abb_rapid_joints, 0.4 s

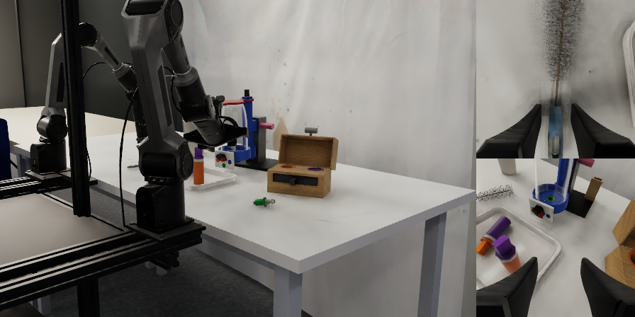R joints 21 78 -20 -14 -21 1, 287 -127 120, 71 45 -54, 60 -79 13, 50. L joints -7 102 -49 -19 40 25, 286 236 20, 3 -18 -98, -25 -95 17, 35. Camera -523 -1103 349, 65 73 -20, 75 -66 0
T_ROB_R: MoveAbsJ [20.9,77.7,-19.7,-14.0,-21.4,1.2], vmax, fine, tool0;
T_ROB_R: g_MoveTo 49.8;
T_ROB_L: MoveAbsJ [-7.2,101.6,-48.6,-19.4,40.1,24.8], vmax, fine, tool0;
T_ROB_L: g_MoveTo 35.4;

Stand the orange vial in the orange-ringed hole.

T_ROB_R: MoveAbsJ [24.8,82.3,-13.7,-18.9,-34.7,6.4], vmax, fine, tool0;
T_ROB_R: g_MoveTo 50.0;
T_ROB_L: g_MoveTo 36.4;
